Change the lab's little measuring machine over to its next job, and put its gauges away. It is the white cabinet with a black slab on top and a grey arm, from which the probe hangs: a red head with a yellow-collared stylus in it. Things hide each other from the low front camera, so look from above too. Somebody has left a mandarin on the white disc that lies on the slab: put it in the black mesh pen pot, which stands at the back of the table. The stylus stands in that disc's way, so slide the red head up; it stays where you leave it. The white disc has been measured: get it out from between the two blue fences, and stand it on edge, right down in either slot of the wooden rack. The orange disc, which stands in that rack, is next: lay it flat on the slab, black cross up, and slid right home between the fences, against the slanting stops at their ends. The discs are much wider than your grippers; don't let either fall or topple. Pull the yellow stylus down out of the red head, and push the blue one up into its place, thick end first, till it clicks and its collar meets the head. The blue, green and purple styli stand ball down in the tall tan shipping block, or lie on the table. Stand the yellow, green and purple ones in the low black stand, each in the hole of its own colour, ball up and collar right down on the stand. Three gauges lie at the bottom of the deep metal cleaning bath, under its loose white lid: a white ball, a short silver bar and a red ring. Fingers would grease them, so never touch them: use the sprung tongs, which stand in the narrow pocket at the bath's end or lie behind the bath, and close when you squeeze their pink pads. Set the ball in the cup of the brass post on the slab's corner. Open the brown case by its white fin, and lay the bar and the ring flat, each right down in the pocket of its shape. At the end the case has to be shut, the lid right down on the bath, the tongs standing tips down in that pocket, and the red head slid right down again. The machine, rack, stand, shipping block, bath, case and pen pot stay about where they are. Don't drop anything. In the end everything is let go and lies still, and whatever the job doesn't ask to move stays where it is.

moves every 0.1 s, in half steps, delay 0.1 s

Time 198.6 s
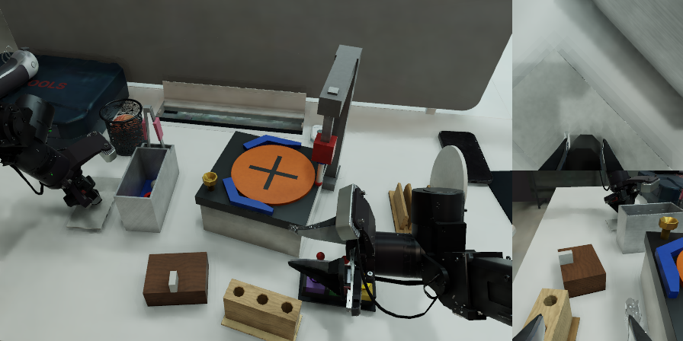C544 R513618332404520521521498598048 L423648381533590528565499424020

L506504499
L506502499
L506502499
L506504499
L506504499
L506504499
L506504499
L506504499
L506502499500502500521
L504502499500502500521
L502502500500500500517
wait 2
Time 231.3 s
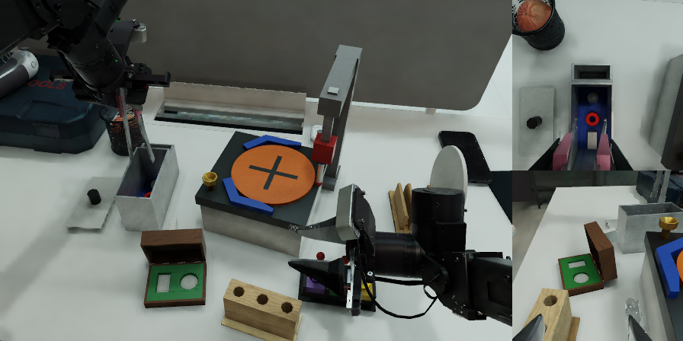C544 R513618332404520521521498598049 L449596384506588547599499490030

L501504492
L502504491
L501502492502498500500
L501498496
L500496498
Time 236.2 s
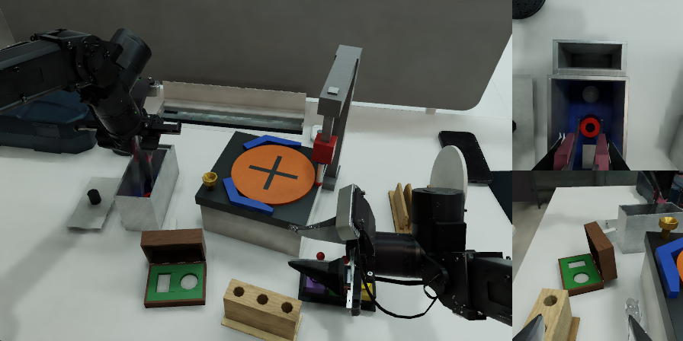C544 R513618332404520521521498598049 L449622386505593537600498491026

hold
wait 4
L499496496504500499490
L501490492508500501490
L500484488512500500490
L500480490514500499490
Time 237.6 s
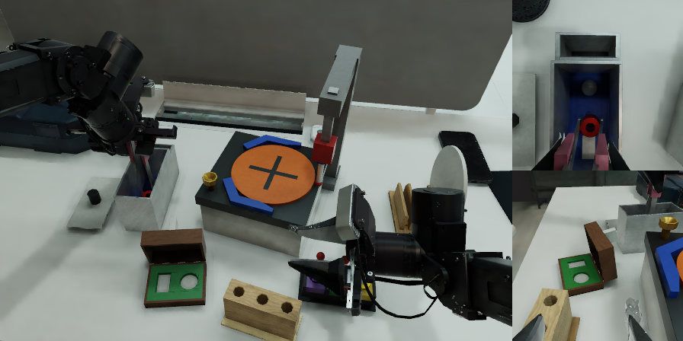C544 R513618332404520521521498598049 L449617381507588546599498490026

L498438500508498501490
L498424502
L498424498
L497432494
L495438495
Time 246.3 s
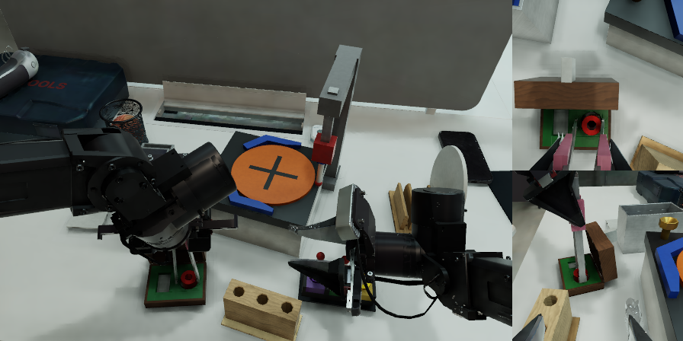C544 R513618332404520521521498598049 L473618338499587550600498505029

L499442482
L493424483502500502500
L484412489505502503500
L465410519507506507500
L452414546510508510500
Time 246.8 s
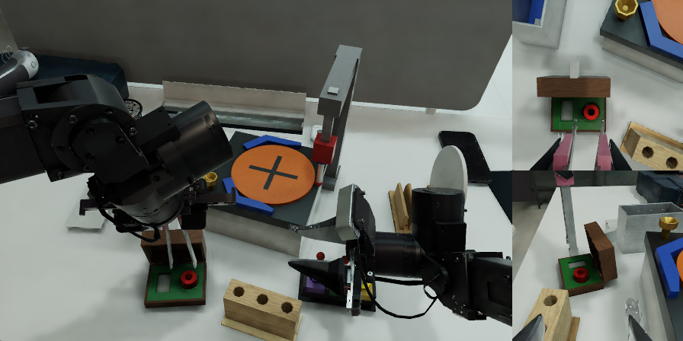C544 R513618332404520521521498598049 L472602335500586551600497504029

L449440562508510511500
L457464565506512511500
L465476563502512510500
L474484568501512504500
L476492569500512502500
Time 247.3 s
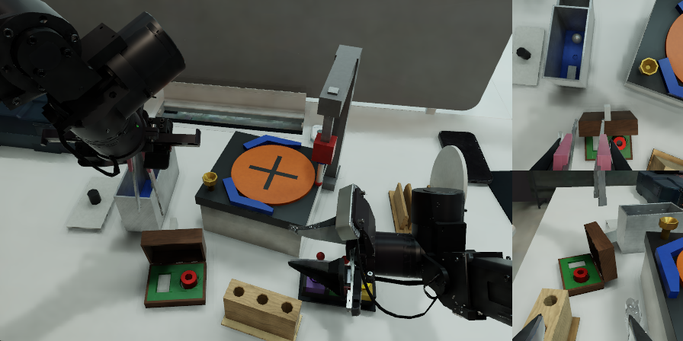C544 R513618332404520521521498598049 L461590350497583555600504499029

L479494571500512502500
L481496575500512500500
L482500577500510498500
L484504576500510498500
L488506576499508496500
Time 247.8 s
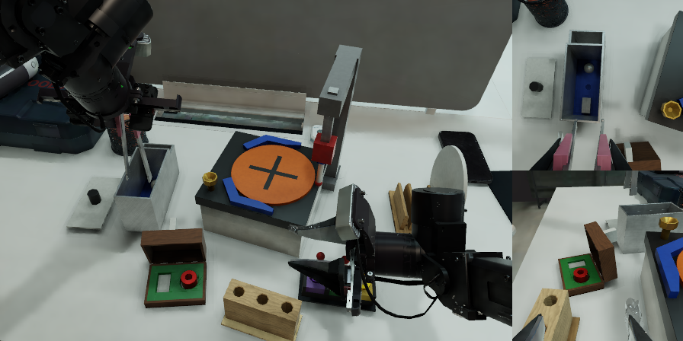C544 R513618332404520521521498598049 L454590367499584554600505494029

L488508577497506494500
L490510575497506492500
L496506545499506494500
L499508539497504494500
L502504544499504492500
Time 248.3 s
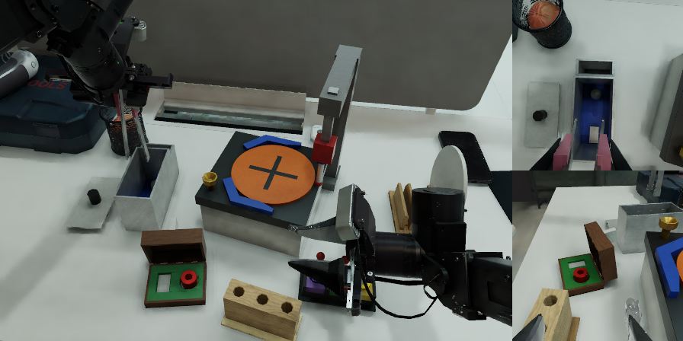C544 R513618332404520521521498598049 L451592382502585552600502492029

L499512547497502492500
L497512537495502495500
L501506528497502494500
L503510516499502494500
L504514509
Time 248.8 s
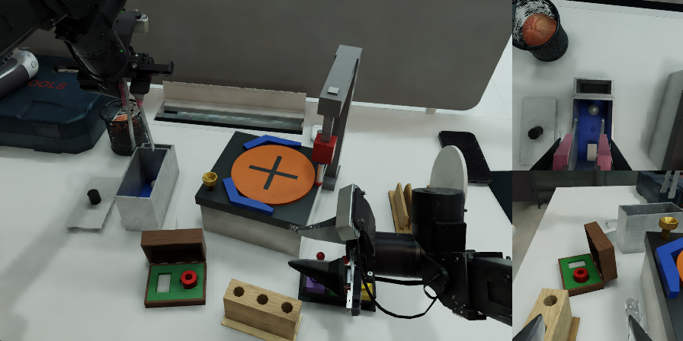C544 R513618332404520521521498598049 L449595390504587549600499493029

L506514509
L504508511
L504508511
L504506509
L505500507503502495500
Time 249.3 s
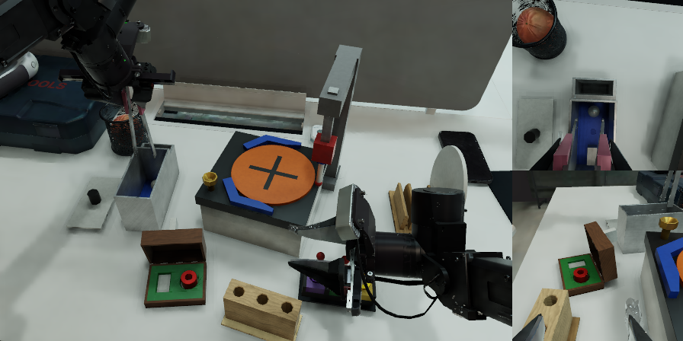C544 R513618332404520521521498598049 L449600391504588548600499493029

L505494505503502495500
L505492505
L505490505
L505490505
L505492503
L503494504
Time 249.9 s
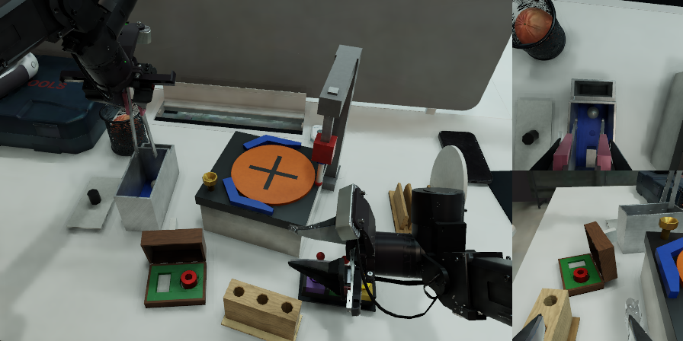C544 R513618332404520521521498598049 L449600392505588548600499492029

L505494503
L505494503
L505494503
L505494503
L505494503
L505494503
L503494504
L503494504
L503494504
L503494504
L503496504
L503496504
L503494504
L502494502
L502496502
L502496502
L502494502
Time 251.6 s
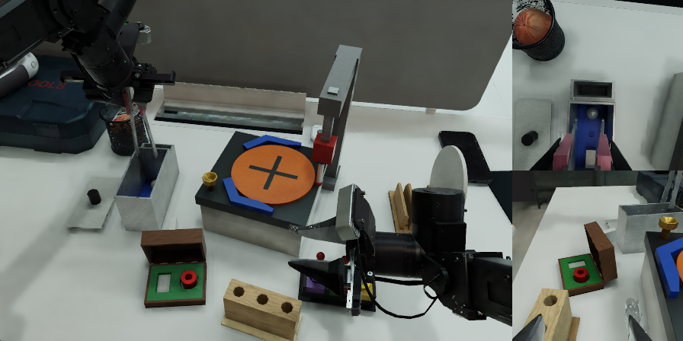C544 R513618332404520521521498598049 L449600392505587548600498492029

L505494503
L503494504
L503512504
L503532504506502497500
L503548504506502497500
L505550507506502497500
L506544511508502497500
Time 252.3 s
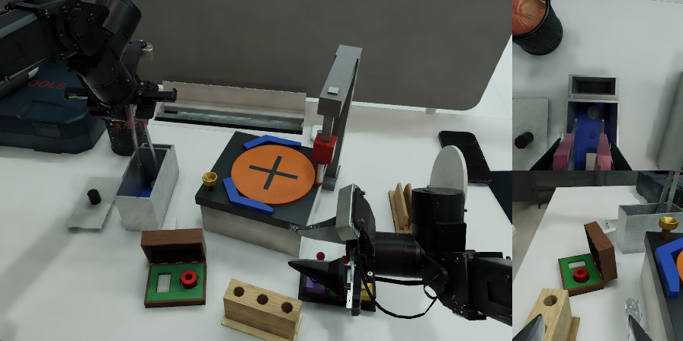C544 R513618332404520521521498598049 L449610391505588548600498492029

L506538509506502497500
L506524509506502497500
L505516507506502497500
L505514505506502497500
L505506505
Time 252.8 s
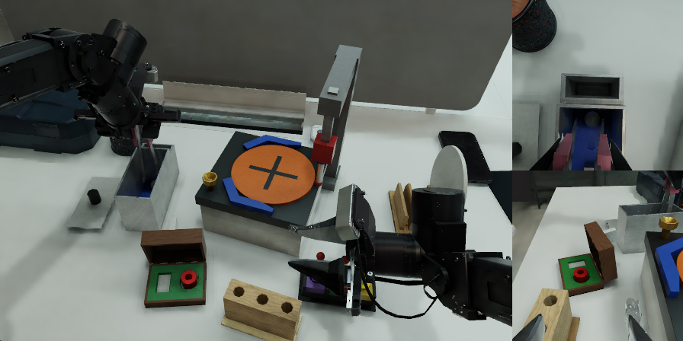C544 R513618332404520521521498598049 L449618392506587549600498492029

L505504505
L505506505
L505510503
L505510503
L505510503
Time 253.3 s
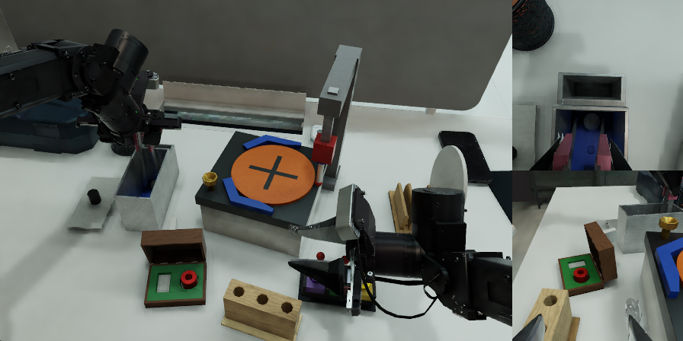C544 R513618332404520521521498598049 L449621392506587549600498492029

L505510503
L505504505
L505498505
L505498503
L504498501
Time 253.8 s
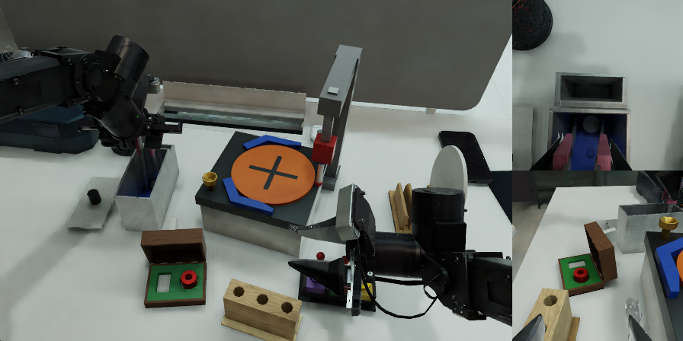C544 R513618332404520521521498598049 L449623392506587550600498492029

L504498501
L504498501
L504498501
L504498501
L504498501
hold
L502498500500500498472
L502498500500500500472
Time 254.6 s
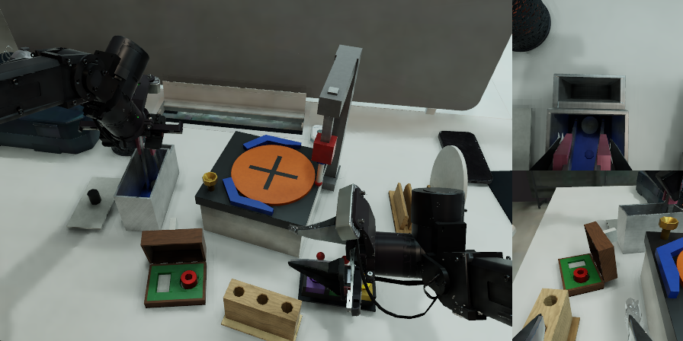C544 R513618332404520521521498598049 L450622392507586550600497491025

L500500500500500500476
L500498500500500500476
L500498500500500500476
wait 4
L499486494
L498470490
L499454486
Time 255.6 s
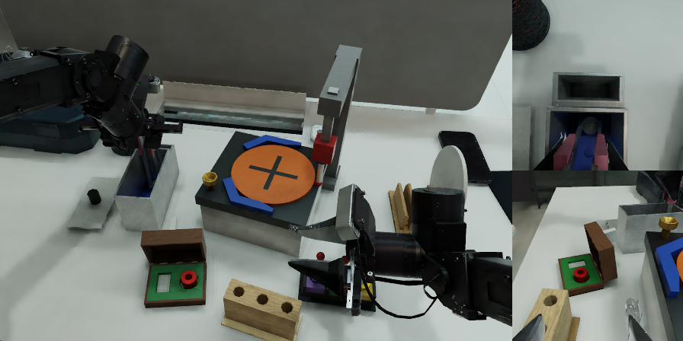C544 R513618332404520521521498598049 L449622391507587550600497491025

L501446484
L498442480
L498436478
L497432484
L496432489
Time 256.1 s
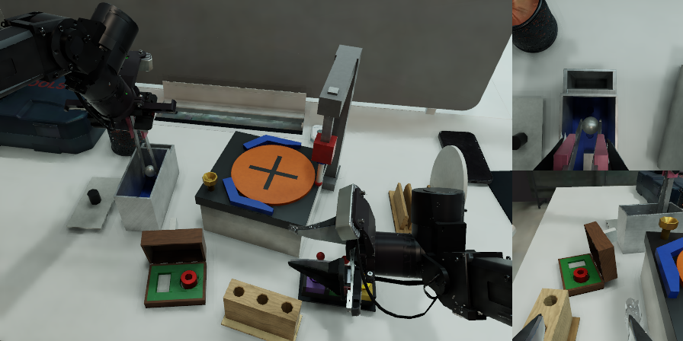C544 R513618332404520521521498598049 L449608388508586551599497490025

L497434492
L497440492
L523458483495498495490
L548470475495498485490
L553480476497498482490
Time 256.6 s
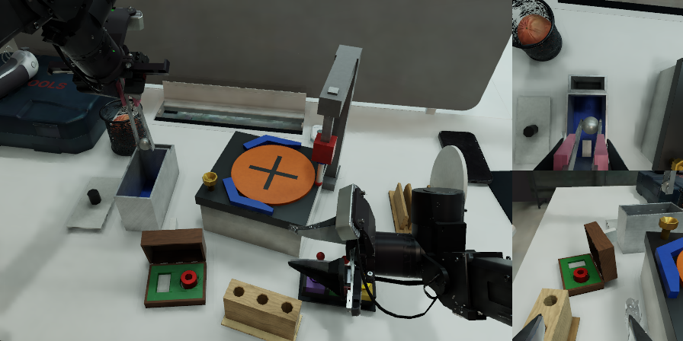C544 R513618332404520521521498598049 L451591386510585552599494490025

L556482473498498480490
L559482469502498479490
L563476466504500479490
L545480481505500483490
L533492480499498482490
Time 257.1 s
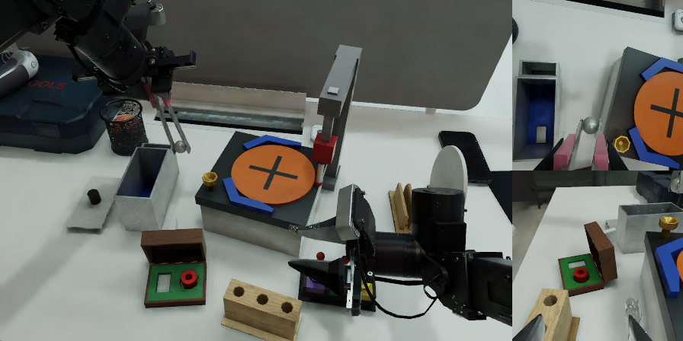C544 R513618332404520521521498598049 L467586378525582552597478488025

L526502475495498483490
L531500470494500481490
L532498474496500480490
L523498483497500484490
L515506493498500490490
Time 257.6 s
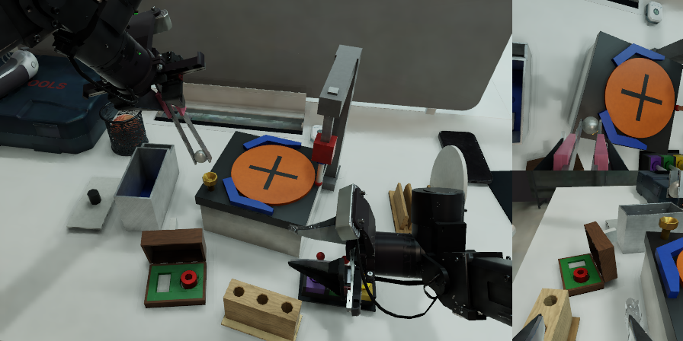C544 R513618332404520521521498598049 L472586372534581548594467490025

L508512499
L506514499
L506512501499498496490
L506512501
L508512499501500494490
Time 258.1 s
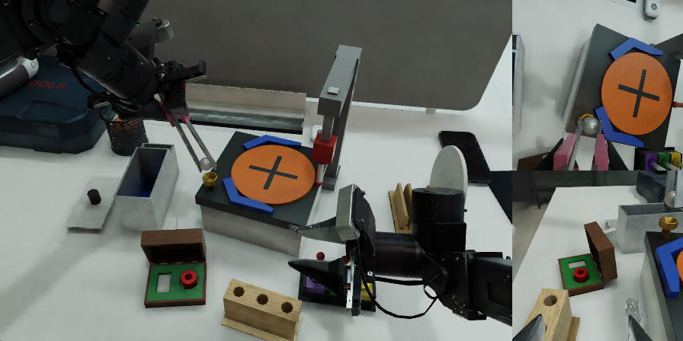C544 R513618332404520521521498598049 L472590371534581548593466491025

L506506501
L507500503
L507498503
L504498501
L504498501
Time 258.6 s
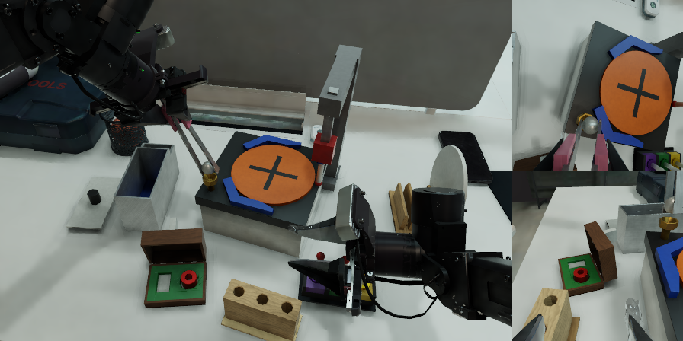C544 R513618332404520521521498598049 L472591371536580548593464491025

L504498501
L504498501
L502498502
L502498502
hold
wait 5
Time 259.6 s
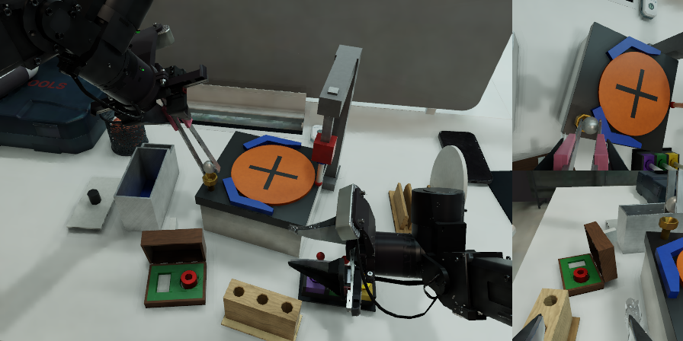C544 R513618332404520521521498598049 L473591371536580548593463491025

hold
L502504502498500502490
L502508502498502502490
L500512502
L500516502
L500512500
L502506502
hold
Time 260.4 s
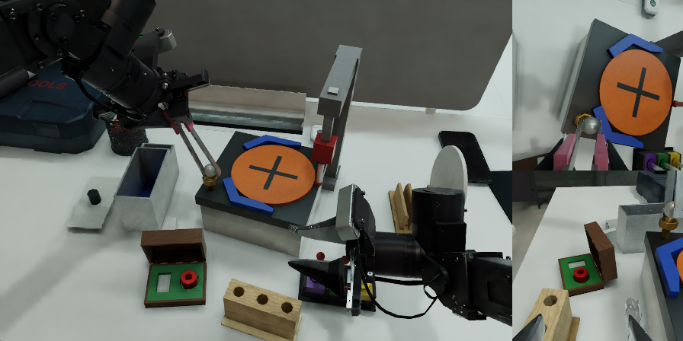C544 R513618332404520521521498598049 L473592371536580547593464491025

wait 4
L498506502
L498508500
L500508500
hold
hold
L496500501
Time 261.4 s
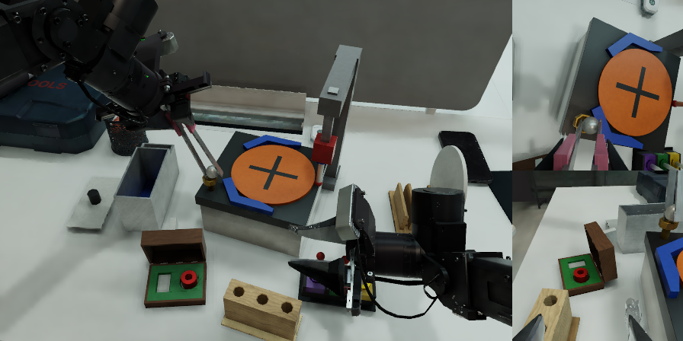C544 R513618332404520521521498598049 L474593371537580547592463490025

L496500499
L496500499
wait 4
L498502498500500502514
L498502500
L498502500500500502496
L498502500500500502489
L500502498498500500493
hold
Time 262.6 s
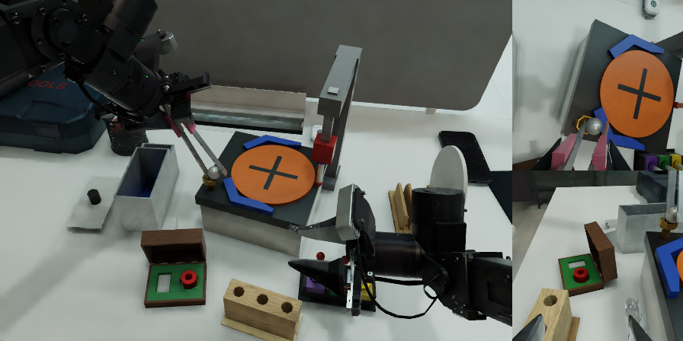C544 R513618332404520521521498598049 L473593371536580548593464491028

hold
hold
hold
hold
hold
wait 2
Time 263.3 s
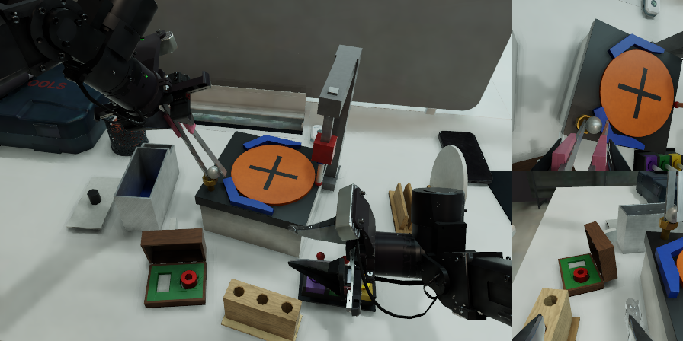C544 R513618332404520521521498598049 L473593371536580547593464491028

hold
L496498501
L492494501
L488486502
L488480502
L484464503
L480452504
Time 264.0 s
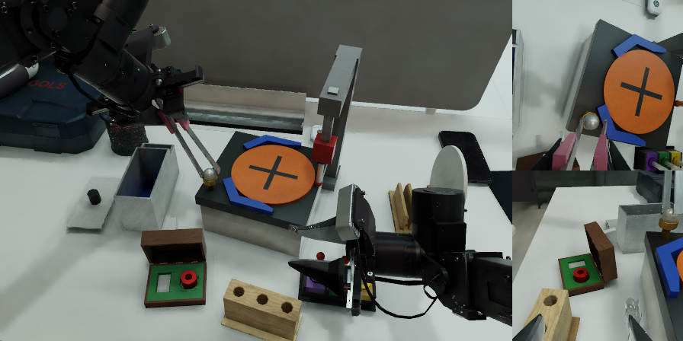C544 R513618332404520521521498598049 L470589371536581546593464492028

L468446504505500505500
L458448504504500509500
L444474504504500524500
L434498506504502534500
L436532506504502542500
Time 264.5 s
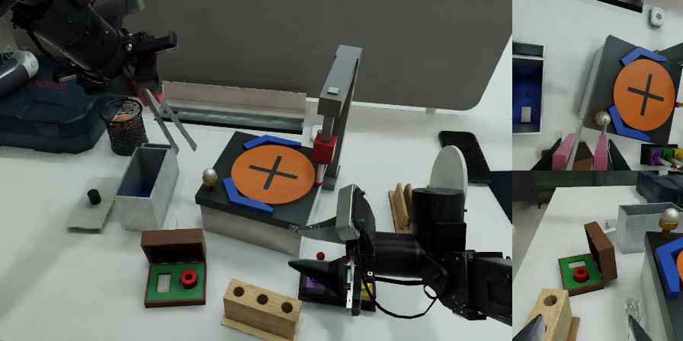C544 R513618332404520521521498598049 L462580372529582549595471491028

L442546507503502540500
L463534507505502528500
L473522509508500519500
L475520509509498517500
L475524509507498517500
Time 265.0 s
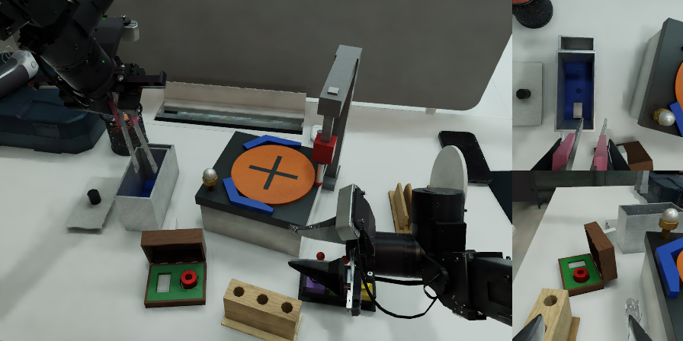C544 R513618332404520521521498598049 L451591371508588548599496491028

L479520508509498515500
L487510508508498511500
L494506509507498507500
L498506509507500503500
L497510507
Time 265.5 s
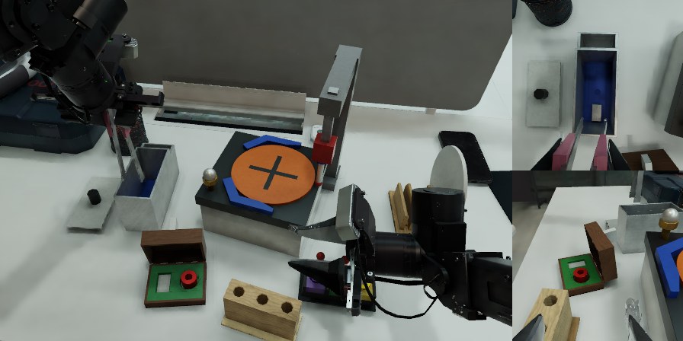C544 R513618332404520521521498598049 L448596372501588548600503492028

L497506507504500501500
L499506508
L499508508
L499506506
L499498506
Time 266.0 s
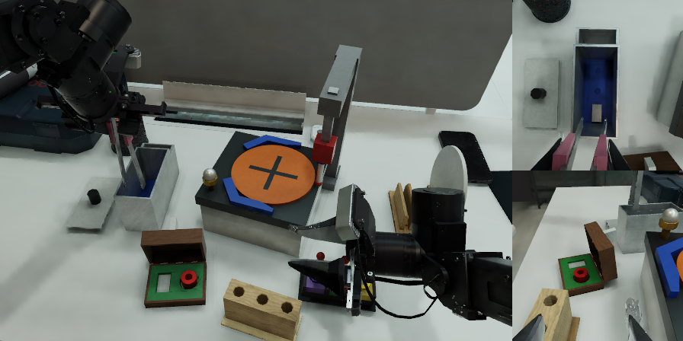C544 R513618332404520521521498598049 L448600372501588548600504491028

L497492507
L499492506
L499492504
L499492504
L499492504
L499492506
L499494504
L499494504
L497494505
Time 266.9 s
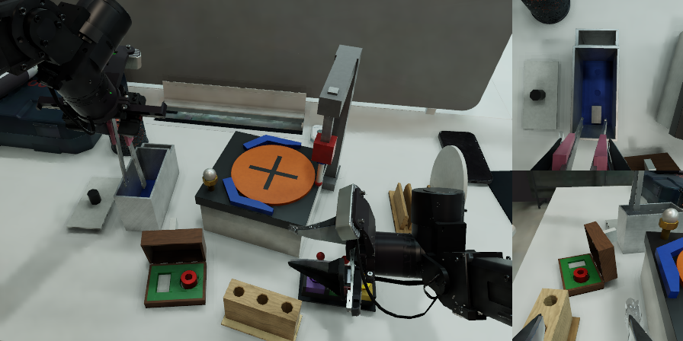C544 R513618332404520521521498598049 L448599372501587549600503491028

L497494505
L499496504
L499496504
L499494504
L499494504
L499496504
L499496504
L499494504
L499494504
L499494504
L499494504
L499496504
L499494504
L499496504
L498496502
L499514508496502499500
L500532512489502498500
L501552516486502499500
L505560515484502499500
L505560515486502499500
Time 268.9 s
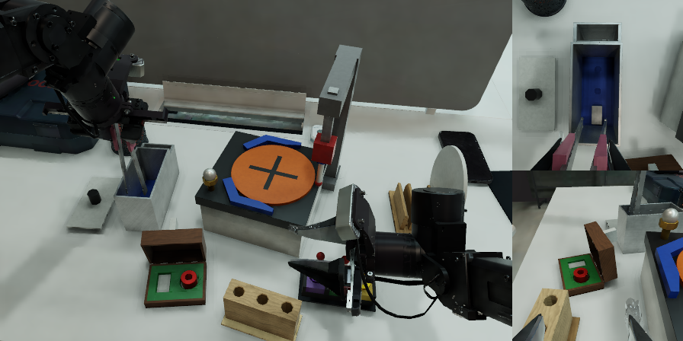C544 R513618332404520521521498598049 L448607375502591542600502491028

L505554513488502500500
L502540510492502499500
L503532506
L501528504
L502520502
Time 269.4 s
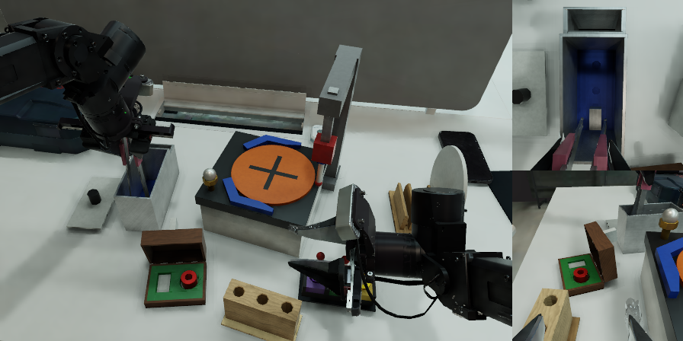C544 R513618332404520521521498598049 L448615376502593536599502490028

L502516502
L502518502
L502518502
L502516502
L502516502
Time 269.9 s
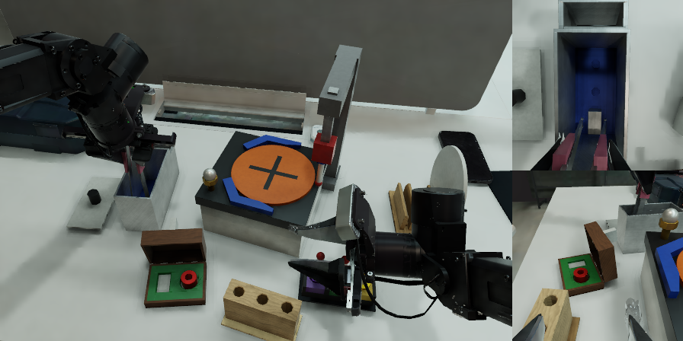C544 R513618332404520521521498598049 L448619376502593536599502490028

L502518502
L502512502
L502508502
L502504500
hold
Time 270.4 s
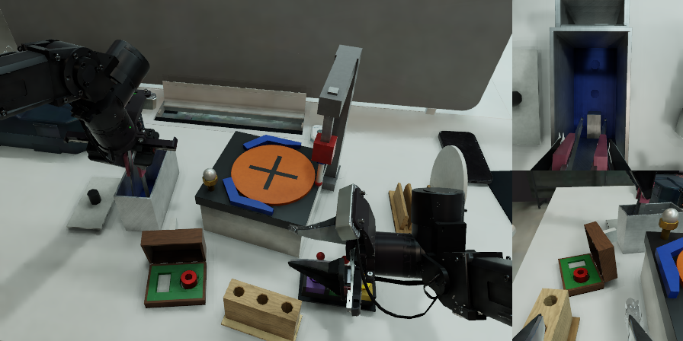C544 R513618332404520521521498598049 L448621377502593537599502490028

hold
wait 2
L500502500500500500473
L500502500500500500473
L500502500500500500477
L500502500500500500477
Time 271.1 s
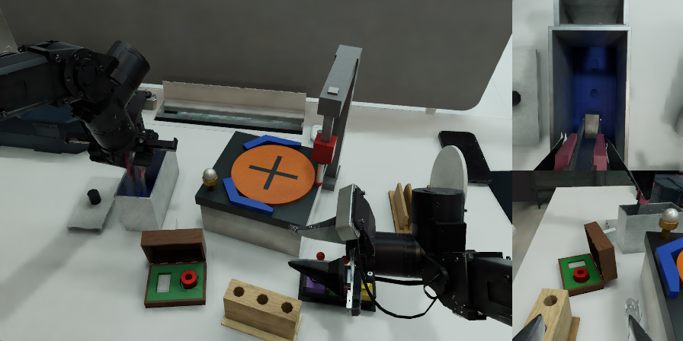C544 R513618332404520521521498598049 L448622376502593536599502490024

L500500500500500500477
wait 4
L499488494510500498490
L499474486520500498490
L498458490522498500490
L500446500524498498490
L500436512516498499490
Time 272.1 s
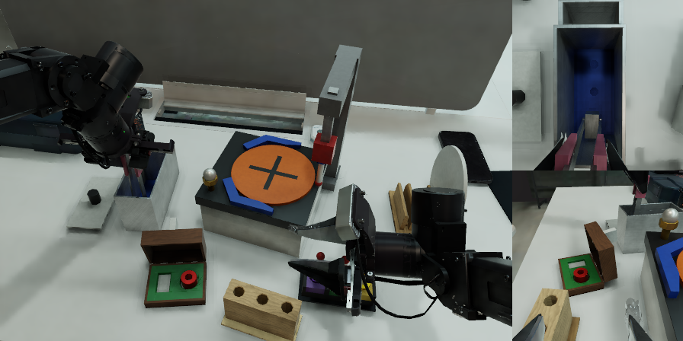C544 R513618332404520521521498598049 L449616374504588546599501489024

L497432519508498501490
L497428515
L492434503
L492436499
L493434497
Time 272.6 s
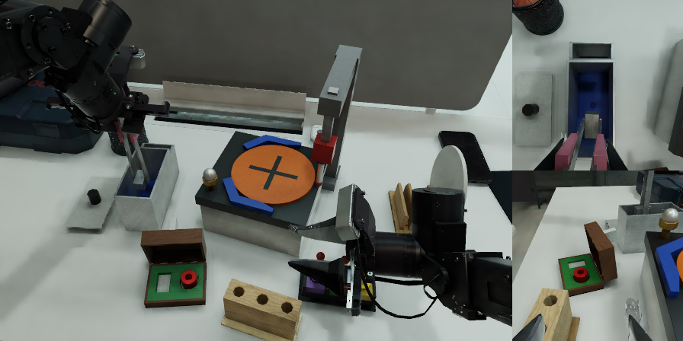C544 R513618332404520521521498598049 L449598377505586551599501490024

L496460466496502499490
L494484436493506495490
L498494433495506493490
L506490434497504492490
L510494431495502493490
